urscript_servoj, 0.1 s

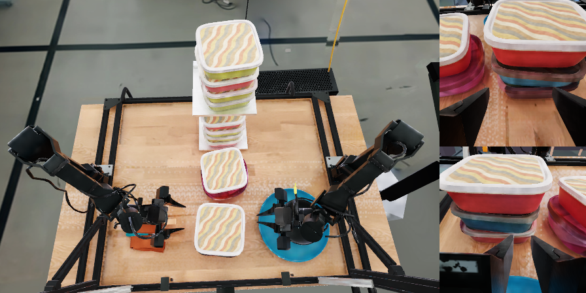R joints 44 90 34 17 41 26, -165 -124 112, 7 88 -48, 100 -7 2, 17. L joints -39 84 25 25 -32 -18, -150 138 109, -4 -88 -47, -100 6 -3, 65. Camera -256 16 968, 38 -2 -92, -4 -100 0
servoj([0.7635, 1.5717, 0.5849, 0.3048, 0.7148, 0.4599]) # right
rq_move(200) # right
servoj([-0.6855, 1.4624, 0.4292, 0.4423, -0.5531, -0.3096]) # left
rq_move(47) # left

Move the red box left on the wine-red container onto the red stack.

servoj([0.7206, 1.5335, 0.5155, 0.3797, 0.6707, 0.4022]) # right
rq_move(202) # right
servoj([-0.6592, 1.4628, 0.3949, 0.4961, -0.5493, -0.2934]) # left
rq_move(46) # left
